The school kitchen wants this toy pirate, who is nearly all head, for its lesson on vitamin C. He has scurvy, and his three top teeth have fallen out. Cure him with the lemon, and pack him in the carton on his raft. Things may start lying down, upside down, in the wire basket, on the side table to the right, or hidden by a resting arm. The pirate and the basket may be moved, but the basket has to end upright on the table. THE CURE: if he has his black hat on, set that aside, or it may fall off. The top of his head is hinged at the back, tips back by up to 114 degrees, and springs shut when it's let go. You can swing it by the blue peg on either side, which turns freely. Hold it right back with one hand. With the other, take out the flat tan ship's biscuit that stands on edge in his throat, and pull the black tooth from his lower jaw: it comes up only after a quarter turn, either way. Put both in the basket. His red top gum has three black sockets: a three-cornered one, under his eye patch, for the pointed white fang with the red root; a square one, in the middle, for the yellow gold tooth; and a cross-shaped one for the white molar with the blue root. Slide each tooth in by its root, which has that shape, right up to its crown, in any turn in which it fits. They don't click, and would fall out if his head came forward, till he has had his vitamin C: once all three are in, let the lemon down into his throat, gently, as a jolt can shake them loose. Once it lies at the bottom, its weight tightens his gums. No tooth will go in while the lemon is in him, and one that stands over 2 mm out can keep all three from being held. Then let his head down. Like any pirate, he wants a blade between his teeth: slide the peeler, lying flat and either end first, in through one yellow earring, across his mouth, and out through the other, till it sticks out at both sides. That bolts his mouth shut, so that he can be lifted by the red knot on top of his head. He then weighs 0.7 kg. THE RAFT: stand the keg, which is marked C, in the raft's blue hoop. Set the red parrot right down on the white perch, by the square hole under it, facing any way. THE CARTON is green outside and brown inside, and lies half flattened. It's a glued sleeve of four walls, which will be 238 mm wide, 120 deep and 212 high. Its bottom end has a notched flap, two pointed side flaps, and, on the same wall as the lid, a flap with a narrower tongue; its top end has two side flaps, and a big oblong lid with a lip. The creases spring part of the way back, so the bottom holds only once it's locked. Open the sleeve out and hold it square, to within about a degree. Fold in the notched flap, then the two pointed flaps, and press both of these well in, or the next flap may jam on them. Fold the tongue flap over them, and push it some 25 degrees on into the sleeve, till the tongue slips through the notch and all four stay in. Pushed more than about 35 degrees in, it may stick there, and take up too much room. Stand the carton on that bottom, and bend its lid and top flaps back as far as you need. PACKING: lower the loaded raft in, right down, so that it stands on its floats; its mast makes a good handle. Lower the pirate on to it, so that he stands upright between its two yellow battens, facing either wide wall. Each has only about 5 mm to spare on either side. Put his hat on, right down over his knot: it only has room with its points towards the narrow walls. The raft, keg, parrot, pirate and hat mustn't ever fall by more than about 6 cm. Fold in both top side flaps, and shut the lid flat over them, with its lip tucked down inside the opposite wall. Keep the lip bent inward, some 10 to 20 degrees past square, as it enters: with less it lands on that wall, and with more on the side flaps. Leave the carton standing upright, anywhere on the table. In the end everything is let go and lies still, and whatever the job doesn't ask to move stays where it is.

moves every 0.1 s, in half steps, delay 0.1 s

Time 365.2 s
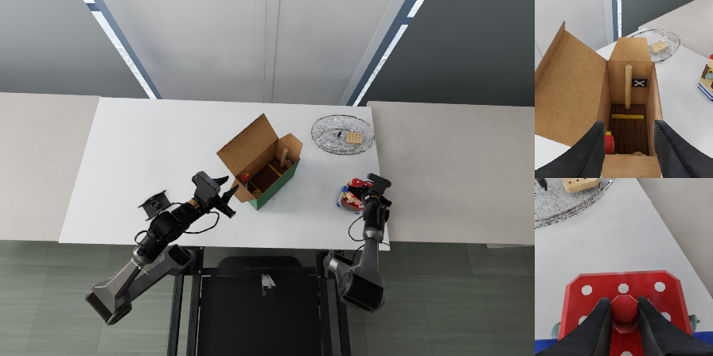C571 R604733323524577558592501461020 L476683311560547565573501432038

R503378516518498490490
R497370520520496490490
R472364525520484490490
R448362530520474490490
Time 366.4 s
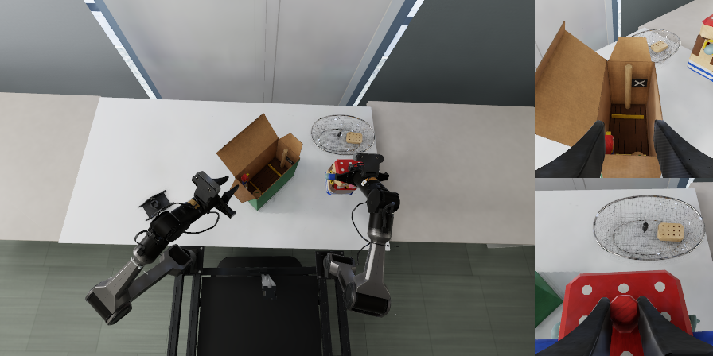C571 R571691331492570571599500512020 L476683311560547565573501432038

R393390490527454500490
R403402489525458501490
R416414490523464501490
R418418485523464501490
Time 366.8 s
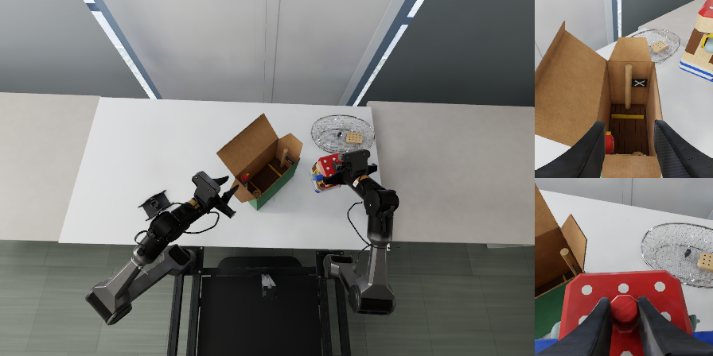C571 R558682329477567570595499532020 L476683311560547565573501432038

R417418481524464503490
R421422480525466505490
R419424474525464507490
R416426469523462508490
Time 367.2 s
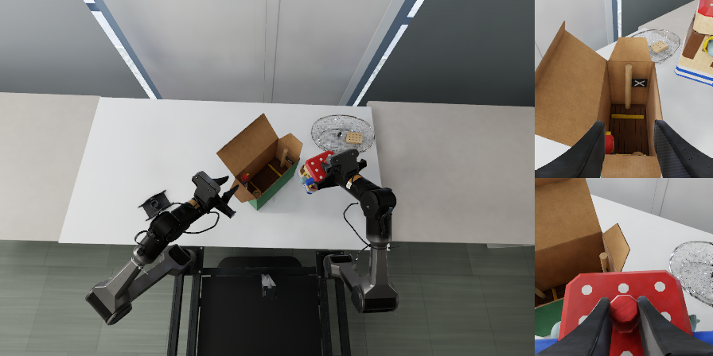C571 R546677325464565567587498548020 L476683311560547565573501432038

R423430471523464508490
R418434476523466508490
R409438481522466510490
R423444487520472511490
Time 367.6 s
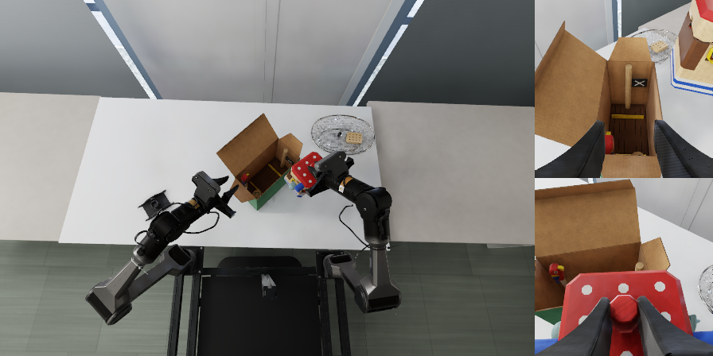C571 R532674321450563559575498566020 L476683311560547565573501432038

R426446511518480511490
R426446532517488509490
R445446533519494509490
R448446543518500511490
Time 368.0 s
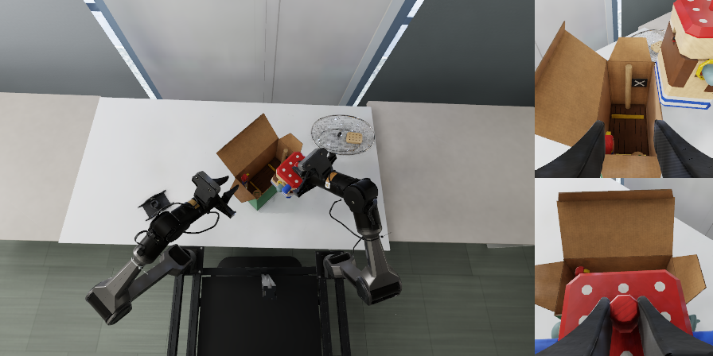C571 R522675324445565553569499572020 L476683311560547565573501432038

R446444551518502511490
R460442541518502511490
R458442540518502511490
R459442537516502512490
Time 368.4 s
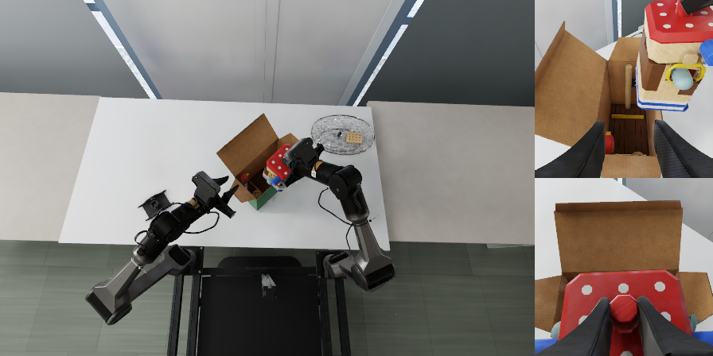C571 R515676332446566553570499572020 L476683311560547565573501432038

R459442537518502511490
R471444523516500512490
R476444518516500512490
R477440515518500511490
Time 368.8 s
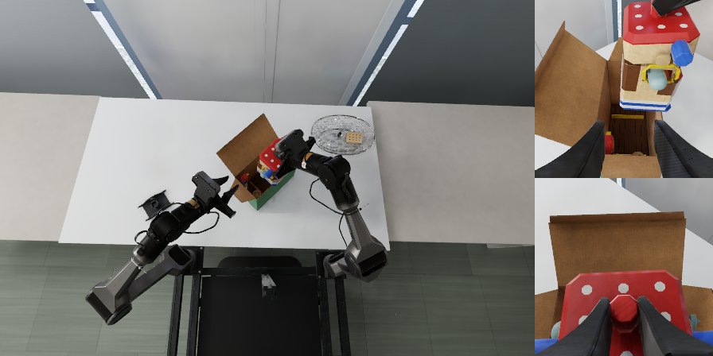C571 R511677336447567552570499572020 L476683311560547565573501432038

R477440513518500511490
R480440510518500511490
R481442508516500512490
R483442507516500512490
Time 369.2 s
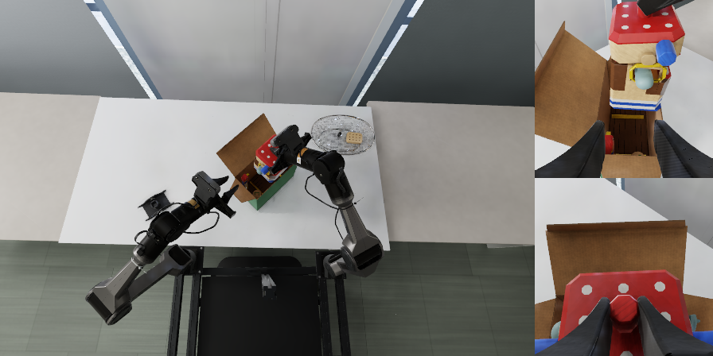C571 R508677339447567552570499572020 L476683311560547565573501432038

R485442506516500512490
R485440506516500512490
R490440503518500511490
R493440498518500511490
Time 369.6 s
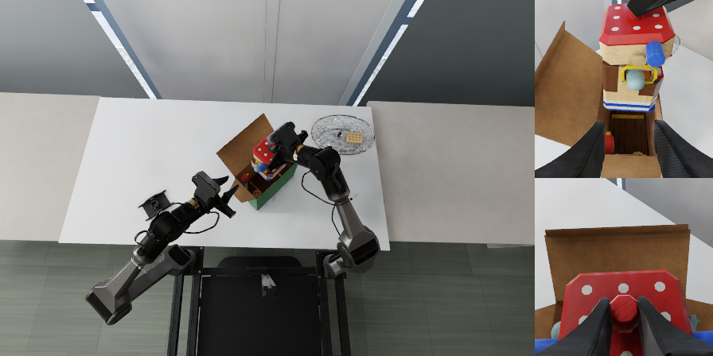C571 R506677341447567552570500571020 L476683311560547565573501432038

R496438495518500511490
R496438495518500511490
R496438495518500511490
R496440495518500511490
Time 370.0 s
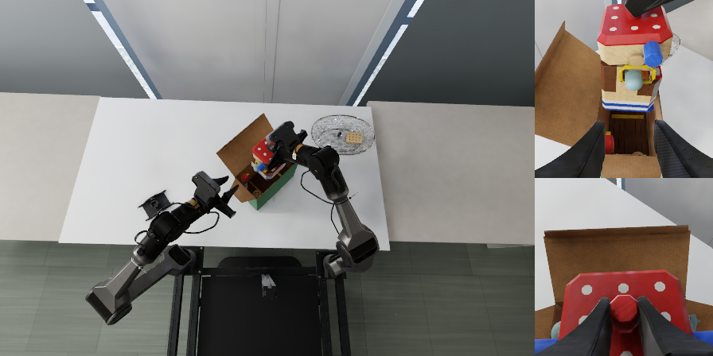C571 R506677341448568552570500571020 L476683311560547565573501432038

R496440495518500511490
R496440493518500511490
R496440493518498511490
R496438495519498513490
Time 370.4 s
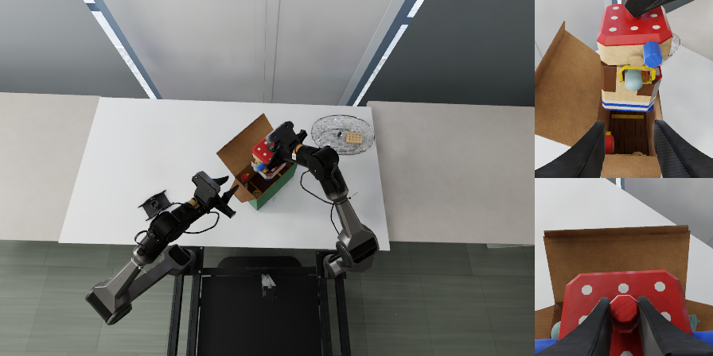C571 R505677341448568552570499571020 L476683311560547565573501432038

R498438494519498513490
R498438494517500514490
R498438494519500513490
R498438494519500513490
R500500500500500500490
hold
R499492498
R501476498507500504490
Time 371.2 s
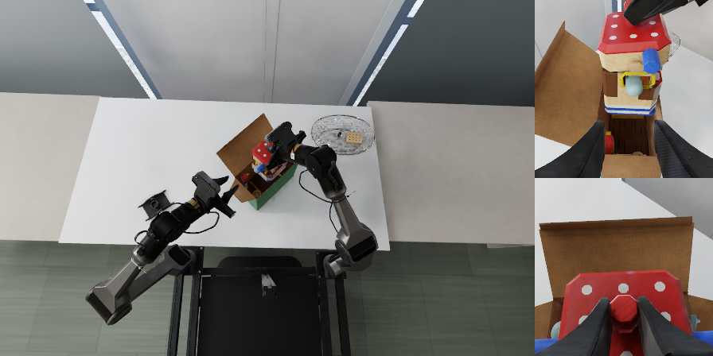C571 R505682342450571549570501571020 L476683311560547565573501432038

R502460491511500507490
R501456489511500507490
R501456489511500507490
R501454489512498507490
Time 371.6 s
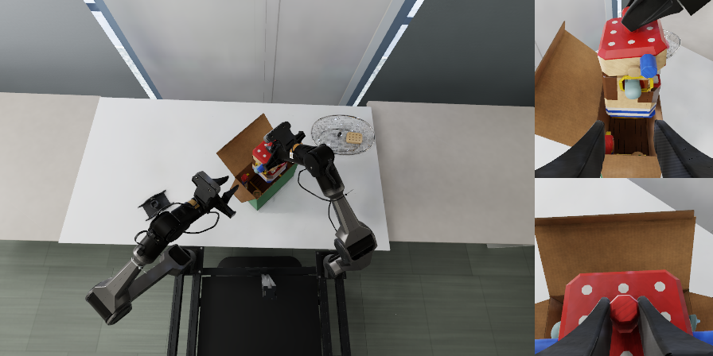C571 R505683342450572549571501571020 L476683311560547565573501432038

R501454489512498507490
R501456489512498507490
R501456489511498507490
R501454489511498507490
R501454489512498507490
R501454489512498507490
R501454489513498509490
R501454489513498509490
R501454489511498507490
R501452489513498509490
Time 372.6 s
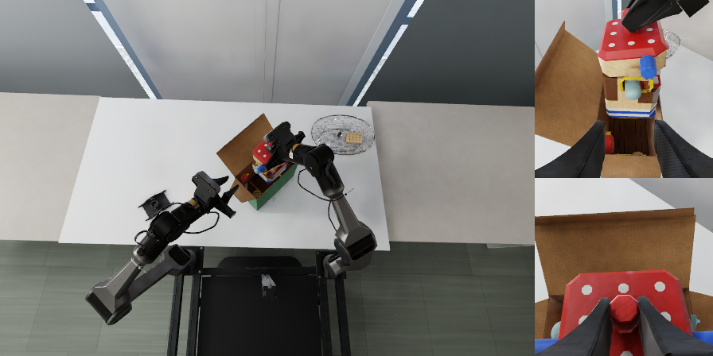C571 R505683342451572549571501571020 L476683311560547565573501432038

R501450489513498509490
R501450489513498509490
R501450489513498509490
R501450489513498509490
R501450489513498509490
R501452489513498509490
R501454489513498509490
R500458492511500507490
R498464494510500505490
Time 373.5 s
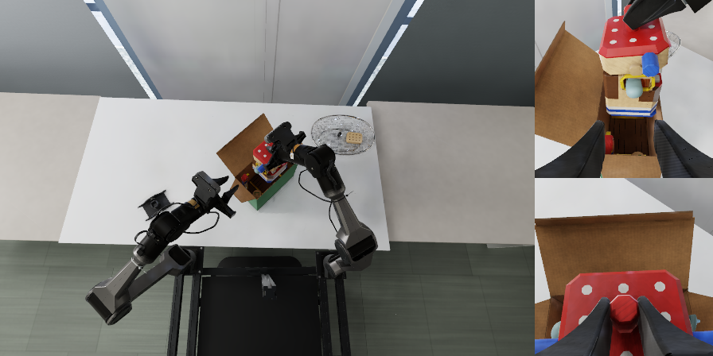C571 R506681342450571550571500571020 L476683311560547565573501432038

R499468496508500506490
R499472496508498506490
R499474496507498504490
R499474496507500504490
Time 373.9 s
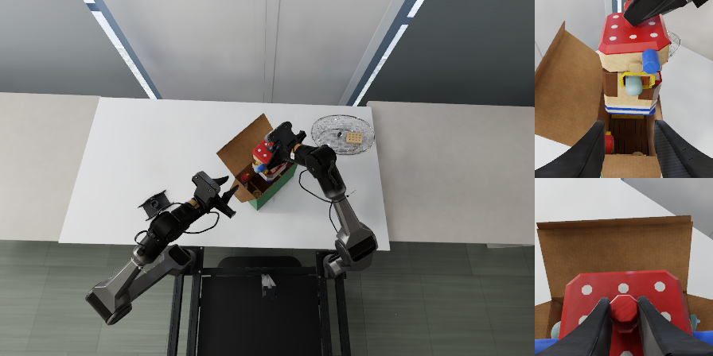C571 R506680342449570550571500571020 L476683311560547565573501432038

R494476495506500505490
R488480495506500505490
R484482494505500503490
R482486495
R487486498
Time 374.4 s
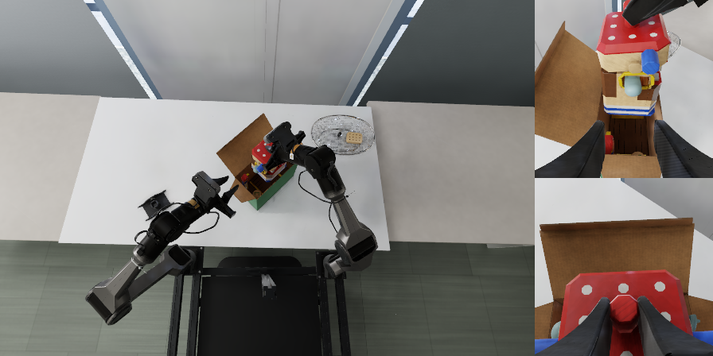C571 R504680341449570550570500571020 L476683311560547565573501432038

R492486500
R496486501
R499484502505502503490
R499484502505502503490
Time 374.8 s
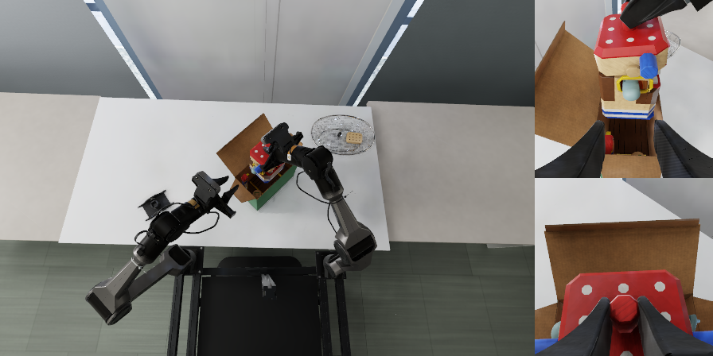C571 R503680341449570550570500571020 L476683311560547565573501432038

R498484501
R496484501
R496484501
R496484501
R498486501
R498486501
R498486501
R498486501
R498488501
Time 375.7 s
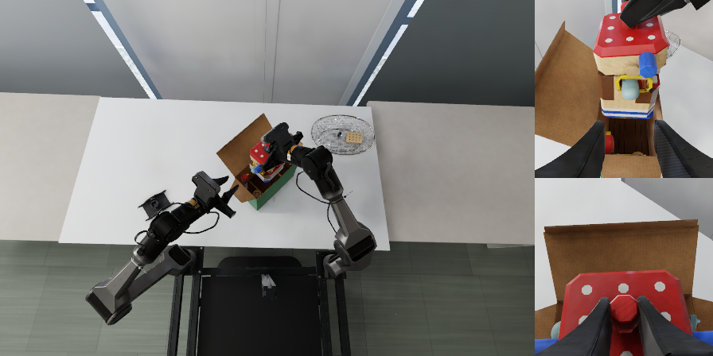C571 R503679341449570551571500571020 L476683311560547565573501432038

R498488501
R498488501
R498488501
R498488501
R498490501
R498488501
R498490501
R499490502
R499492502
R501492502
R501492502
R501492502
R501492502
R501492502
R501492502
R501492502
R501492502
R501492502
R501504502
R501518502
R499528504
R499530504502500501490
R499532504
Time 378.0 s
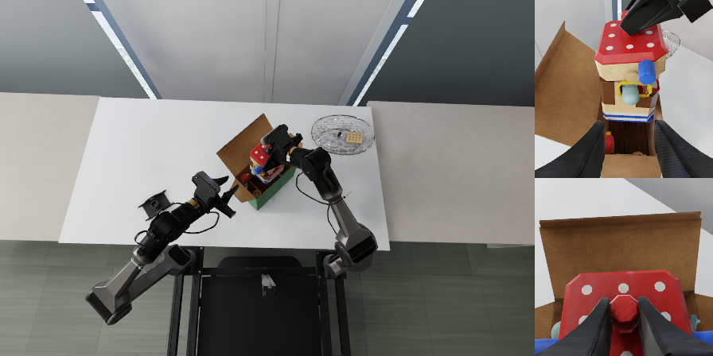C571 R503685341451571550571500570020 L476683311560547565573501432038

R499536502
R498542501
R498546499505498503490
R496550499
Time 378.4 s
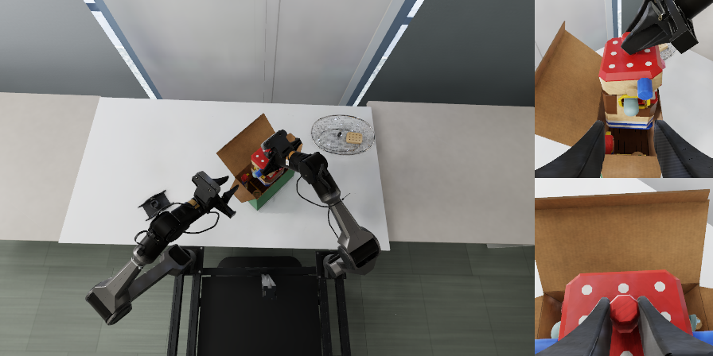C571 R504695341452572550571499570020 L476683311560547565573501432038

R496552499
R494554500504498505490
R494558500504498505490
R493558498504500505490
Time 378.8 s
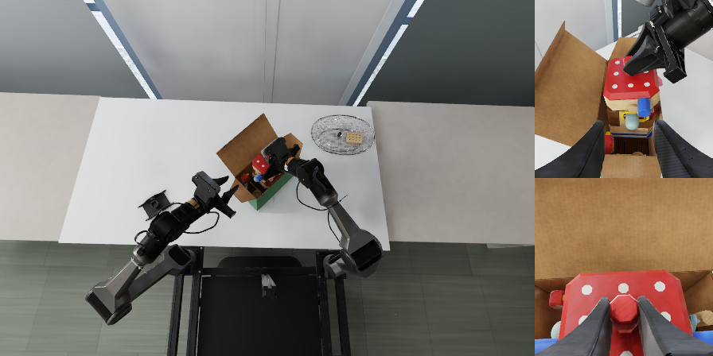C571 R504705341452573549571500570020 L476683311560547565573501432038

R496552499506500505490
R496534499506500505490
R494524500506498505490
R496526499504498505490
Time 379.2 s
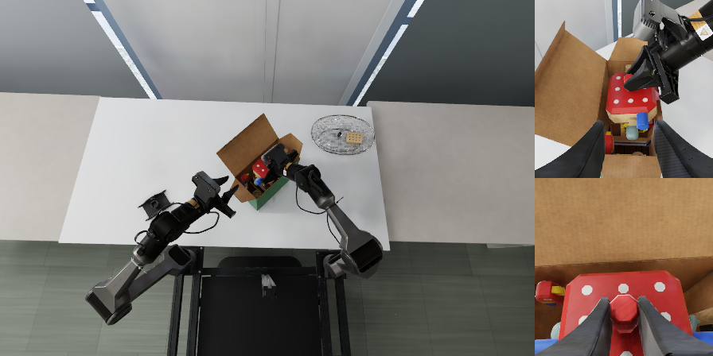C571 R504713341451572550571500570020 L476683311560547565573501432038

R497530497
R497524497
R498516501
R498514501
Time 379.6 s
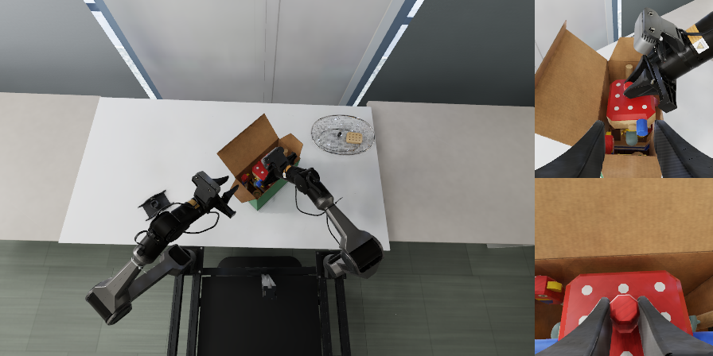C571 R504718340450571549570500571020 L476683311560547565573501432038

R498516501
R498520501
R498520501
R498516501
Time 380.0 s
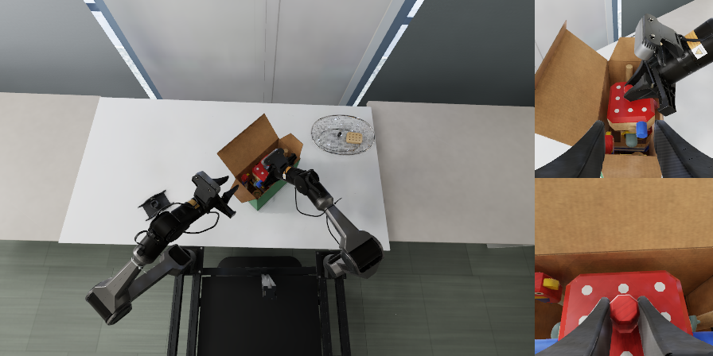C571 R504720340450571550570500571020 L476683311560547565573501432038

R498510501
R498506501
R498506501
R498506501
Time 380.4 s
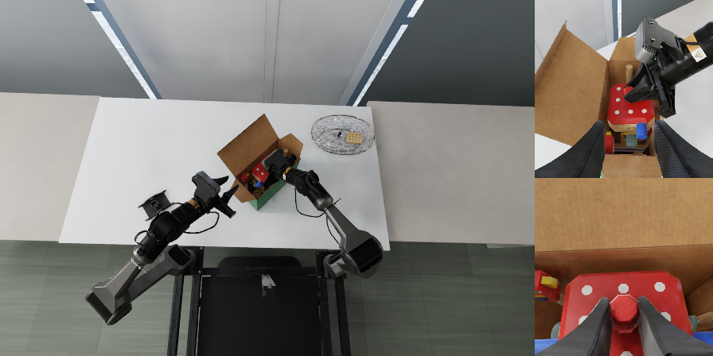C571 R504721340450571550570500571020 L476683311560547565573501432038

R498504501
hold
hold
hold
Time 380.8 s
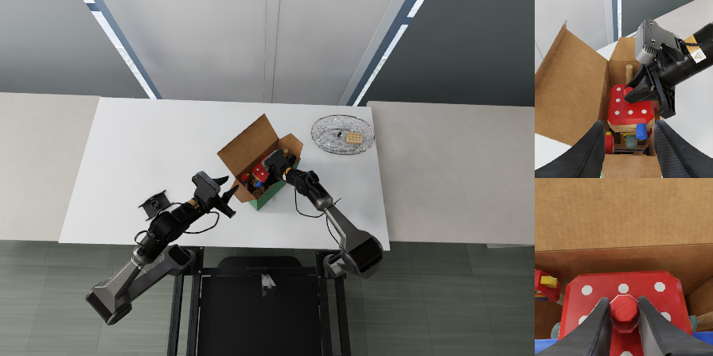C571 R504721340449570550570500571020 L476683311560547565573501432038

hold
hold
hold
hold
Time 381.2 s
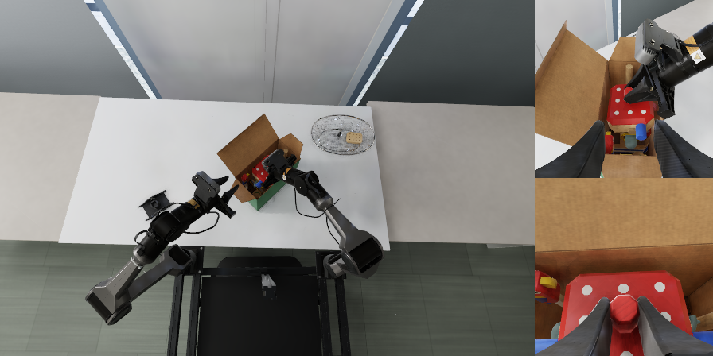C571 R504721340449570550571500571020 L476683311560547565573501432038

R499506504
R498510509502502499490
R497514511
R497514511
R500514508
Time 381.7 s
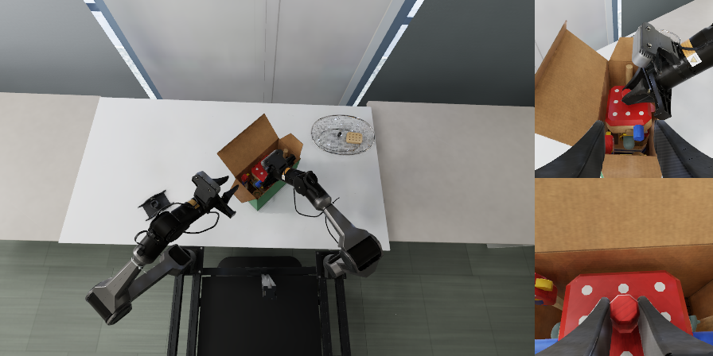C571 R503723342450570551571500570020 L476683311560547565573501432038

R501516504
R501516502
R501518502
R501518502
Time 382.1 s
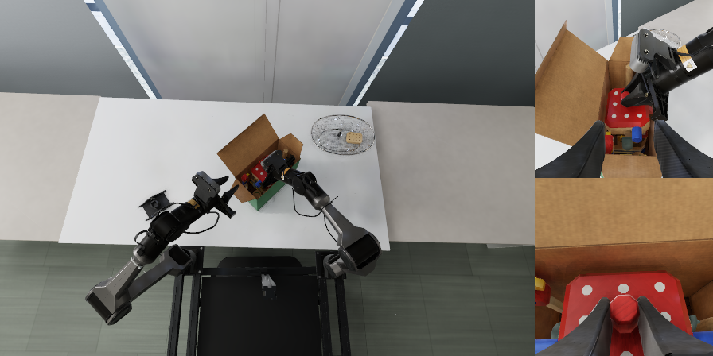C571 R503726342450570551571500570020 L476683311560547565573501432038

R500518500
R502520499
R503522497
R502526493494498495490
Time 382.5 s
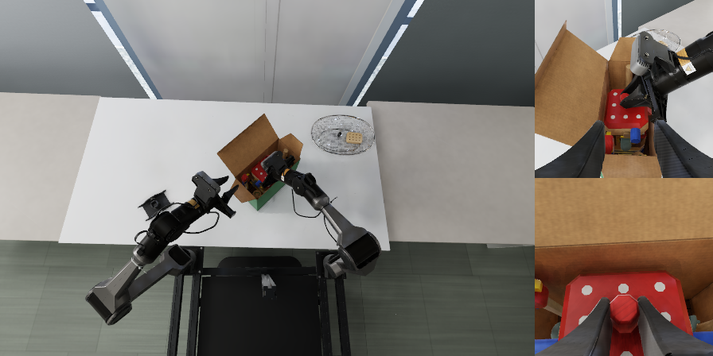C571 R503727342449568552571500570020 L476683311560547565573501432038

R503530491492498494490
R503530491492498494490
R503530491492498494490
R503528491492498494490
R503530491492498494490
R503530491492498494490
R503530491492498494490
R503528491492498494490
R503530491492498494490
R503528491492498494490
R503528491492498494490
R503528491492498494490
R503528491492498494490
R503528491492498494490
R504526493492498494490
R504526493492498494490
R503524491493498496490
R503524491493498496490
R504524493494498495490
R504524493494498493490
R503524491494498493490
R503524491493498496490
R504524493493498496490
R504524493493498496490
R503524491494498493490
R504524493494498493525 L478518511496494501505
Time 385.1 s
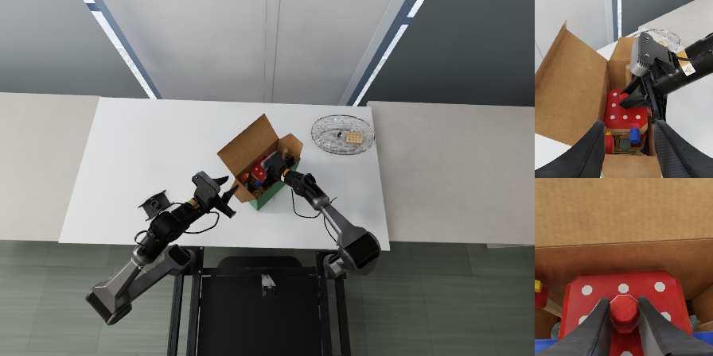C571 R503727342449568553571499570020 L476683311560547565573501432038

R504524493493498496525 L456536519491490505505
R506524492493498496520 L440552524486486508500
R503522491494498495500 L458546514487492506500
R505522490493498496500 L456550507487494506500
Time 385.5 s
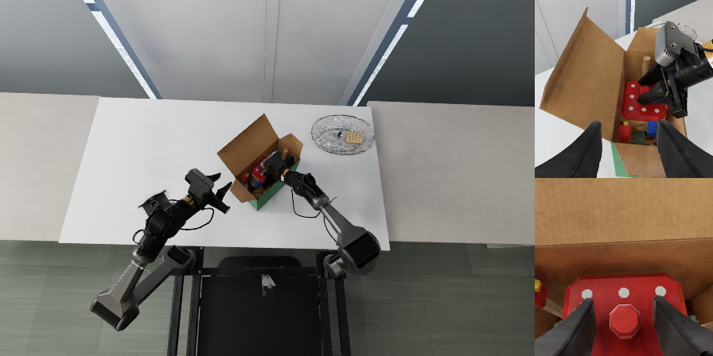C571 R503727343449568553571499570043 L468688316553551567578500438042

R505522490493498496500 L447554505487492506500
R505522490493498496500 L438562504486490508500
R505522490493498496500 L458548500487494506500
R509506487493498496500 L457548496488496503500
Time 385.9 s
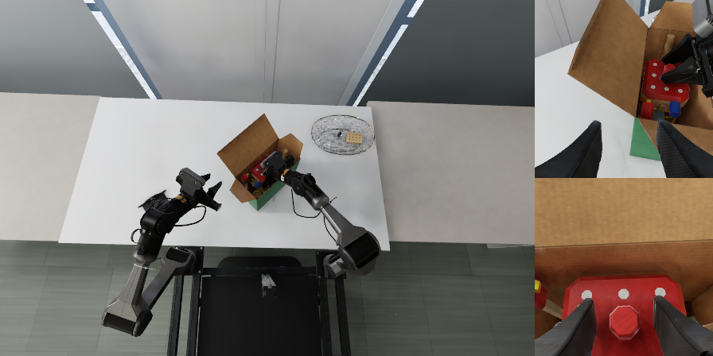C571 R503727343449568553571499571043 L458696317547557567582500443042

R512488484493500496500 L448552494488494503500
R513470481493500496500 L439560493487492506500
R513472481493500496500 L458548492488496503500
R515468481493498496500 L457548490488496503500
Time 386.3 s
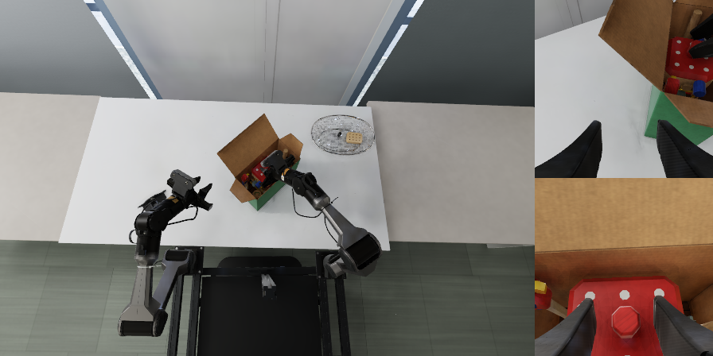C571 R503722342449568553571499570043 L448703317541562566585499448042

R517466480493498496500 L451552489488494503500
R519460480493498496500 L442558488488494503500
R518470482493500496500 L459546489490496503500
R525470472495502497500 L461546487490498501500
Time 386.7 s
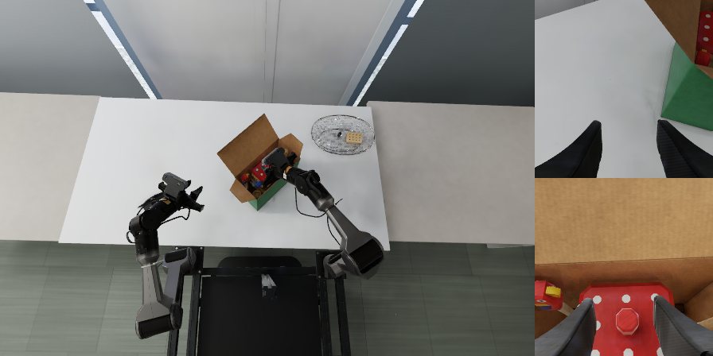C571 R504714341448568552571500571043 L438711316535567565588500453042

R532468461 L454550486490496501500
R537462456498504499500 L444558485488494501500
R532478461 L461546489492498500500
R537484456498504499500 L459548489489498499500
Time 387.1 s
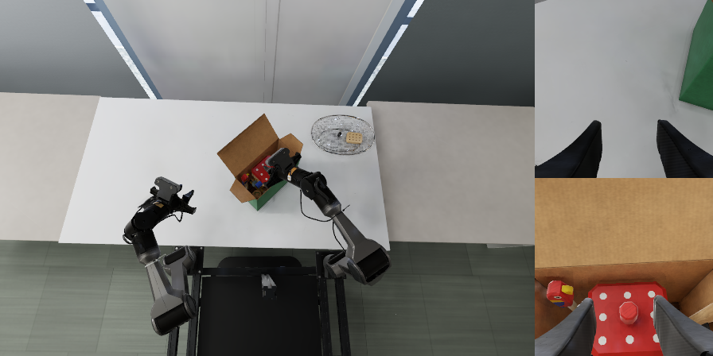C571 R507706337447565555572499570043 L429717314529570565590502457042

R542488446498504501500 L453554489489496499500
R550486437499506502500 L444560485487494500500
R542494450 L459548489489496497500
R542492450498506501500 L459548489491496497500
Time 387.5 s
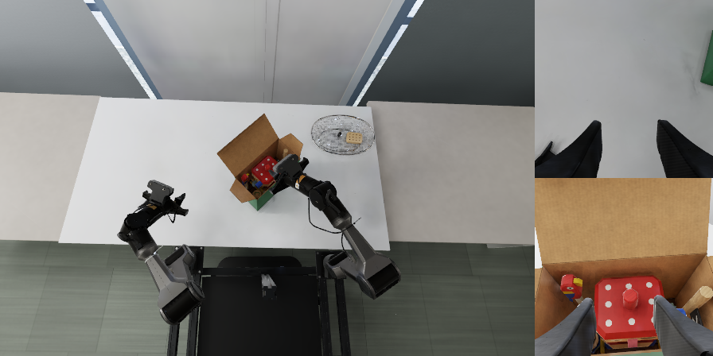C571 R512700329446560559573499568043 L419724312524574562592503461042

R544490445498506501500 L452552487489494499500
R548486438501506502500 L441560484489494499500
R539496449 L459548487491496498500
R537496449498504499500 L455550488492496500500
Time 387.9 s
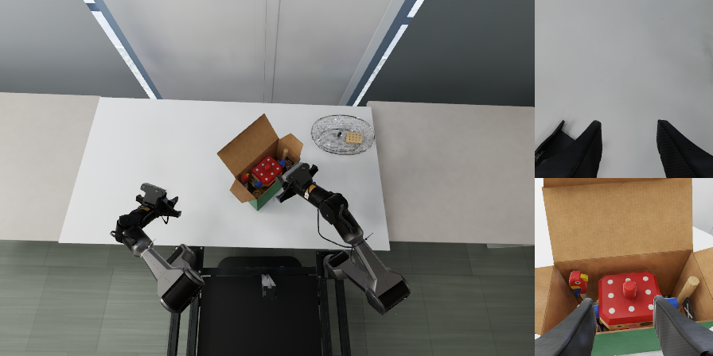C571 R517694322445555563575499566043 L411731310521577560593502464042

R540494446498506499500 L446554487490492501500
R546490438498506501500 L435562486488492501500
R538498451 L452550487490494501500
R537500449496504501500 L454550486492494500500
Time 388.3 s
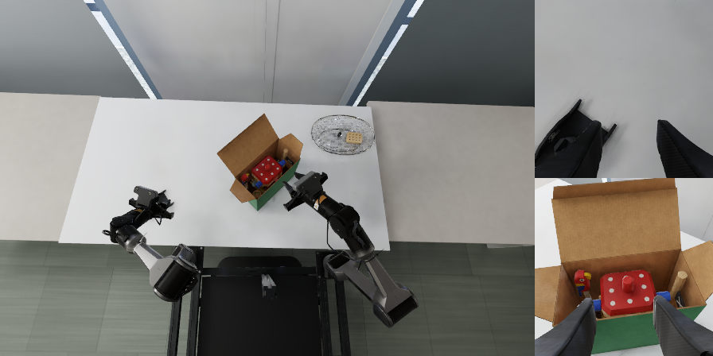C571 R523688315445550567577500564043 L401739309517581556595502469042

R539498447498504501500 L450554486491492498500
R544490439499506502500 L442562486489492499500
R536498454498506499500 L457548490492494500500
R523514472493504496500 L453548491492494500500
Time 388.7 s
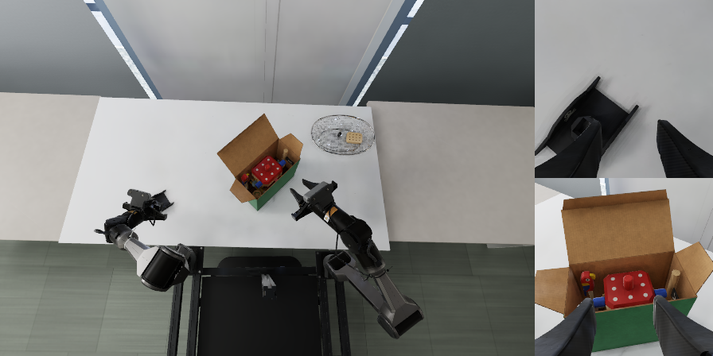C571 R528682307444544570579501562043 L391746307513584553596502474042

R513524488492502494500 L453548491492494500500
R510526491491502492500 L452550491492492500500
R508526493492500494500 L455542495492492502500
R508526493492502494500 L470528498496496501500
